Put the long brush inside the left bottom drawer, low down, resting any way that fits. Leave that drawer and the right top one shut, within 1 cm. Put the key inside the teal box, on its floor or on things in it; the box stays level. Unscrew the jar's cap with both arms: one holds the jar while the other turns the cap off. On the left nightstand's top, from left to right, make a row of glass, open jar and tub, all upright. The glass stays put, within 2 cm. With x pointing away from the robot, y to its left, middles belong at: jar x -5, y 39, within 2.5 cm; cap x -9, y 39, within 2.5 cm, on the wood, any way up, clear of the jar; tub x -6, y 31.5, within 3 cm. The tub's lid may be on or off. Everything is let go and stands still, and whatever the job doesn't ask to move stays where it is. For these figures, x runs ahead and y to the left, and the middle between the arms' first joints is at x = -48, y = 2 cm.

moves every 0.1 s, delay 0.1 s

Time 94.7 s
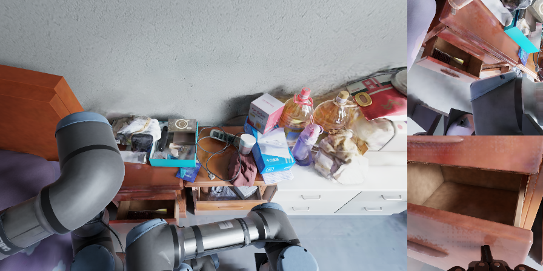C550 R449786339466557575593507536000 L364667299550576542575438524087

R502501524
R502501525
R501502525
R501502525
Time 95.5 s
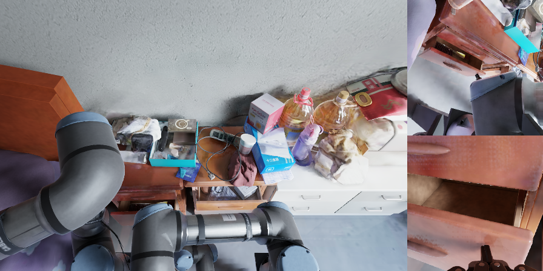C550 R449786350466557575593507536000 L364667299550576542575438524087

R502501525
R502501525
R502501525
R501502520
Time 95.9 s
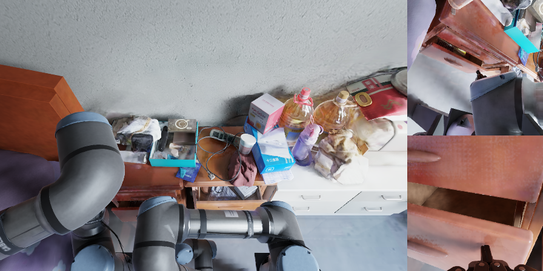C550 R449786355467557575593507536000 L364667299550576542575438524087

R501502520
R501502520
R501502520
R501501520
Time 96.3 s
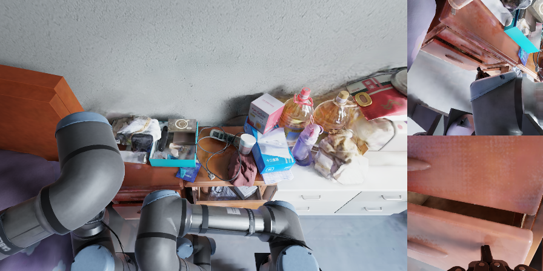C550 R449786360467557575593507536000 L364667299550576542575438524087

R502501520
R501501516
R501501511
R502500501
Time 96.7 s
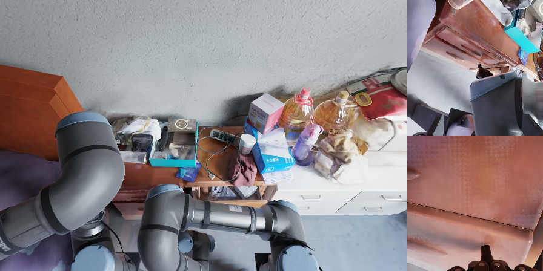C550 R449786365467557575593507536000 L364667299550576542575438524087

R503498493
R504496487
R504495484
R505492482500500500536
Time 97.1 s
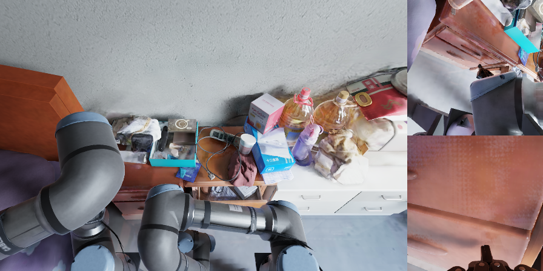C550 R449785364467557575593507536000 L364667299550576542575438524087

R507490482500500500536
R508488482500500500536
R509487482500500500536
R507489485500500500526
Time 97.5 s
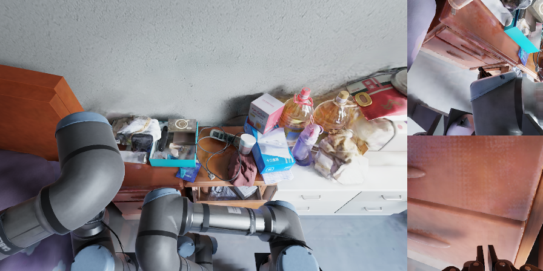C550 R451783359467557575593507536025 L364667299550576542575438524087

R507488485500500500535
R508488484500500500524
R507489486500500500524
R506492489500500500524
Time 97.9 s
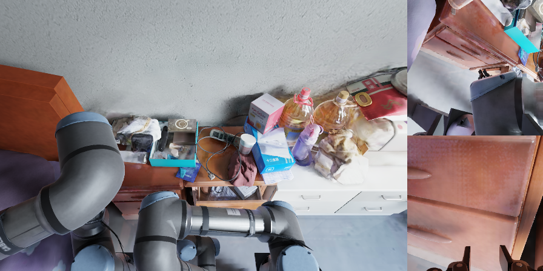C550 R453780356467557575593507536040 L364667299550576542575438524087

R504495493500500500516
R502497496
R501499498
hold
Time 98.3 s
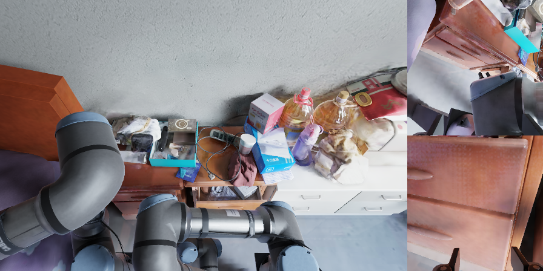C550 R454779354467557575593507536060 L364667299550576542575438524087

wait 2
R498497499500499501500
R493489498499496502500
R485476496498492505500
R476460493497486508500
R469442492498480512500
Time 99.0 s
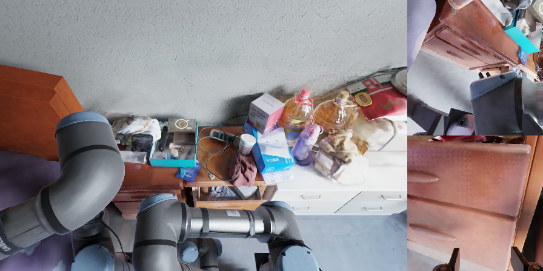C550 R452776353464557573592508539060 L364667299550576542575438524087

R464424489500475515500
R464408488504471517500
R467396487509470519500
R474390486513471520500
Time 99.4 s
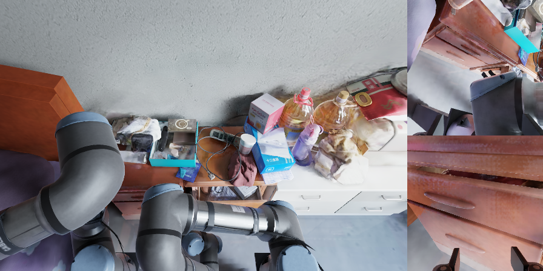C550 R444760351444553564581519555060 L364667299550576542575438524087

R481392486516473520500
R489403488516478518500
R494425490514483514500
R498449493510489509500
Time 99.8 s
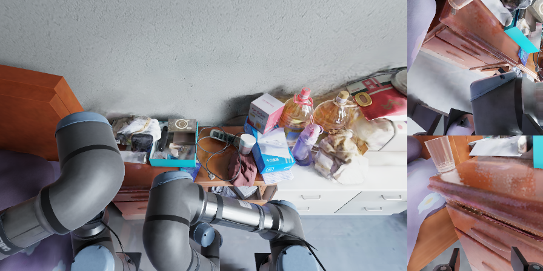C550 R439735347424536554563524574060 L364667299550576542575438524087

R500470496506494505500
R500484498503497503500
R500492499
R500496500
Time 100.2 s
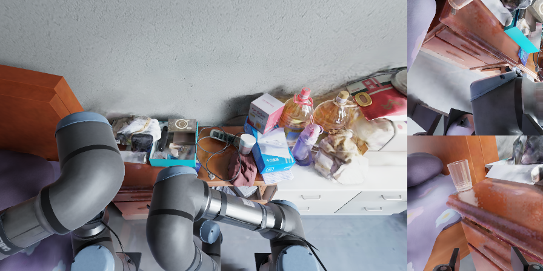C550 R439726346418528550556522579060 L364667299550576542575438524087

hold
hold
R501494508502499499500
R503478528506498495500
R511457554510496491500
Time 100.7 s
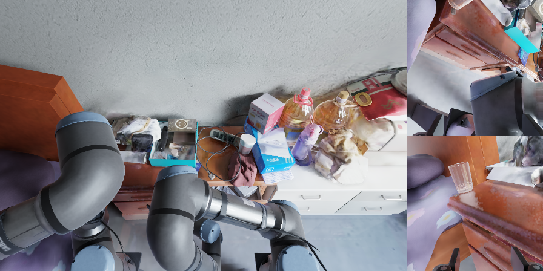C550 R439725347418528550556522580060 L364667299550576542575438524087

R522437577514494488500
R533425586516493487500
R535431576515494489500
R529448554511496493500
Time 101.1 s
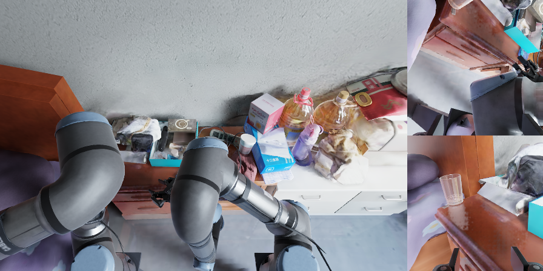C550 R442713362418529549554509584060 L364667299550576542575438524087

R520467533507497496500
R511482517504499498500
R505491508
R502496504
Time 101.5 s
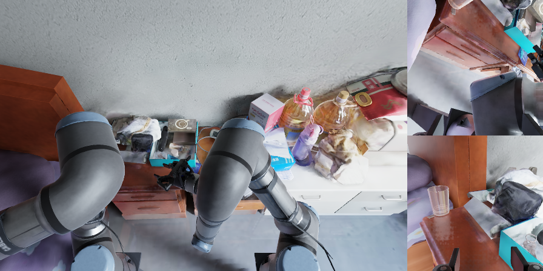C550 R447703372418529549552500586060 L364667299550576542575438524087

R501498502
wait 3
L500501502500502501500
L498503505502509503500
L495507511503519507500
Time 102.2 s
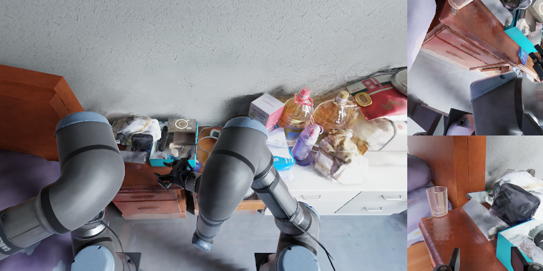C550 R448702373418529550552500586060 L364667299550576542575438524087

L491512518506532511500
L487516528508545515500
L485520538511556518500
L485523550514566520500
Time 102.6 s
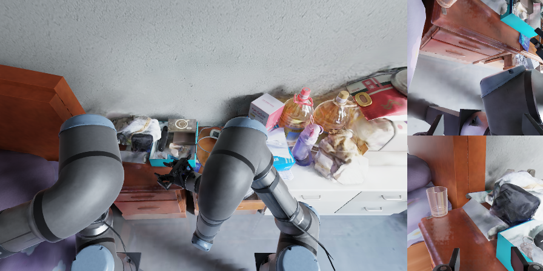C550 R448702373418529550552500586060 L362670303552579533583444503087

L487525562516574520500
L491527573518579519500
L497527582519582518500
L505527588520582516500
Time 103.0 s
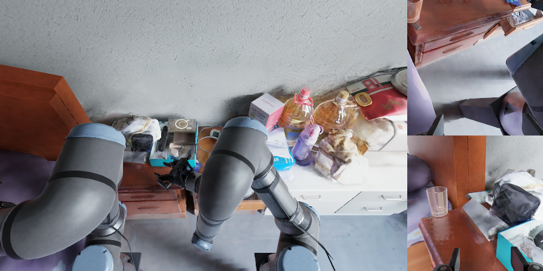C550 R448702373418529550552500586060 L359676316551585512576461449087

L513525590519580514500
L520523588518574511500
L525520580516566509500
L525516567513554507500
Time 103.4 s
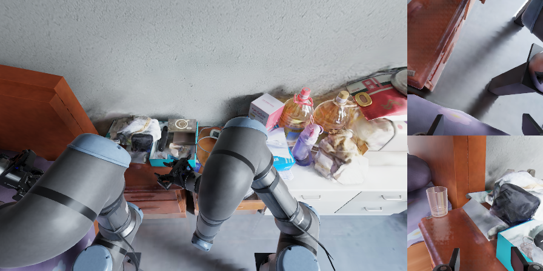C550 R448702373418529550552500586060 L360682337542591494531480407087

L521512550510540505500
L515508533506526503500
L509504519503515502500
L504502510502508501500
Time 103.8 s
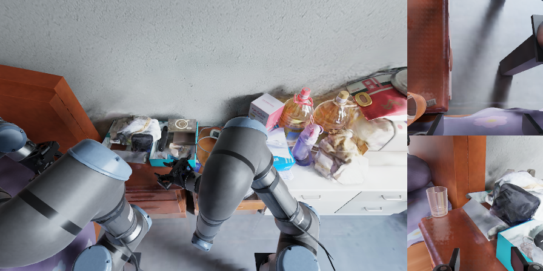C550 R448702373418529550552500586060 L364685351534593488495489401087

L502501505501504501500
L500500503
hold
hold
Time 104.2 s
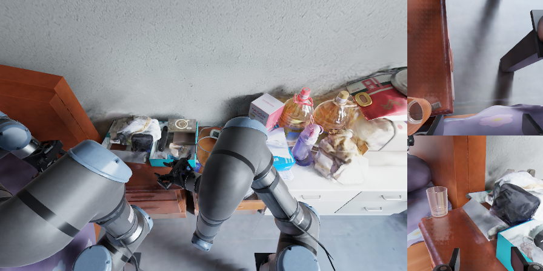C550 R448702373418529550552500586060 L365685352532594487490490401087

hold
L502501504500503500500
L507503512502510501500
L516506526505521502500
L529510542508534503500
L545514559511548503500
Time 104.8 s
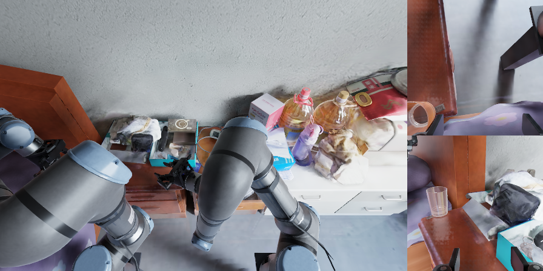C550 R448702373418529550552500586060 L367686355531594487483492402087

L563517572513560504500
L582520582515571504500
L602521586516578504500
L585517566512562503500
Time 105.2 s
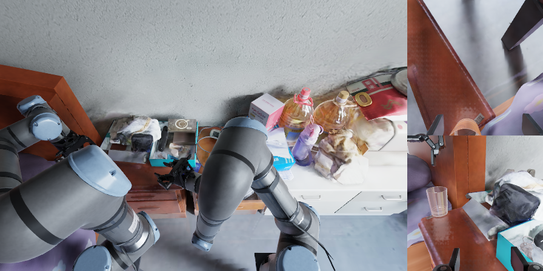C550 R448702373418529550552500586060 L379690372520597484441499420087

L599517563513565503500
L613518557513568502500
L592514543510554502500
L607515540511558502500
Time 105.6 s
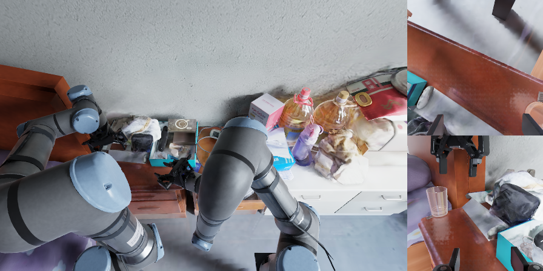C550 R448702373418529550552500586060 L402694389509599487407504464087

L616515533511560502500
L625515527511562501500
L600512518508549501500
L595511511508545501500
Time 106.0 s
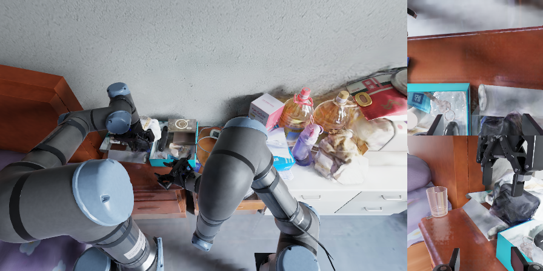C550 R448702373418529550552500586060 L428698399502600493401503513087

L582509506506538501500
L566507503505530500500
L546505501504521500500
L528503500502512500500
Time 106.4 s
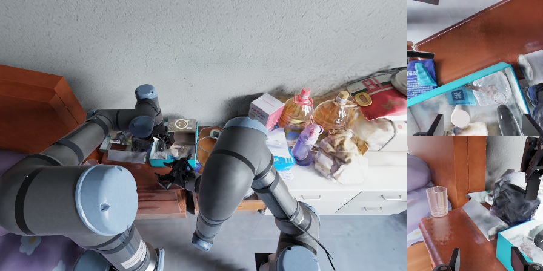C550 R448702373418529550552500586060 L448700402500600498410501545087

L515501500501506500500
L507501500
L503500500
hold
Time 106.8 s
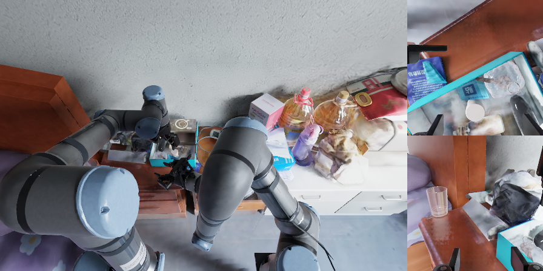C550 R448702373418529550552500586060 L454701402500600500414500551087

hold
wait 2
L502504502500497500493
L505508505500493500493
L507512507500488500480
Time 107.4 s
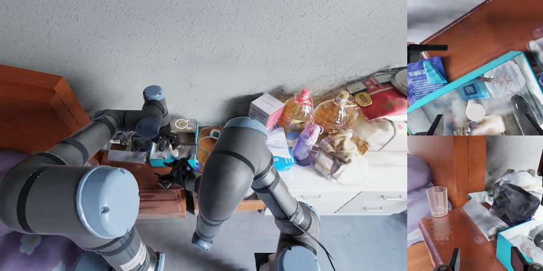C550 R448702373418529550552500586060 L454701402500600500414500551087

L509515509500485500480
L510517510500483500483
L510518511500482500473
L511519511500482500478
